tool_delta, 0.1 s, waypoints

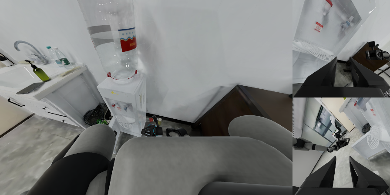R -28 586 231, -100 7 0, 6 74 67, 36. L -247 645 245, 60 -10 79, 60 -60 -53, 34. Base. Camera 1209, -1 72 70, 100 1 0

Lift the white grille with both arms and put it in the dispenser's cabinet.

R500501499500500500499 L500500500500500500499 B509496501
